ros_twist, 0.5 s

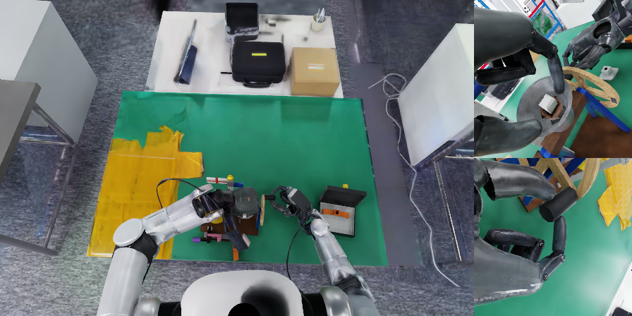R 445 -138 147, 8 97 -21, 99 -10 -9, 20, tips 66 134 62, 40 128 141, 26 99 68, 2 107 71, -20 113 68. L 369 -28 217, 8 -2 -100, 6 100 -1, 35, tips 52 -123 94, 6 -134 148, -8 -97 68, -29 -99 69, -49 -98 67. Camera 79 14 1326, 41 -2 -91, -3 -100 1

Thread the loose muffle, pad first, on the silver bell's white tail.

right_twist: {linear: {x: 0.000, y: 0.000, z: 0.000}, angular: {x: 0.00, y: 0.00, z: 0.00}}
right_gripper: {position: 0.000}
right_thumb: {thumb_x: 0.000, thumb_y: 0.000, thumb_z: 0.000}
right_index: {index_x: 0.000, index_y: 0.000, index_z: 0.000}
right_middle: {middle_x: 0.000, middle_y: 0.000, middle_z: 0.000}
right_ring: {ring_x: 0.000, ring_y: 0.000, ring_z: 0.000}
right_little: {little_x: 0.000, little_y: 0.000, little_z: 0.000}
left_twist: {linear: {x: -0.005, y: 0.002, z: 0.060}, angular: {x: 0.00, y: 0.00, z: 0.00}}
left_gripper: {position: 0.040}
left_thumb: {thumb_x: 0.000, thumb_y: 0.000, thumb_z: 0.000}
left_index: {index_x: 0.000, index_y: -0.002, index_z: 0.001}
left_middle: {middle_x: 0.000, middle_y: 0.000, middle_z: 0.000}
left_ring: {ring_x: 0.000, ring_y: 0.000, ring_z: 0.000}
left_little: {little_x: 0.000, little_y: 0.000, little_z: 0.000}
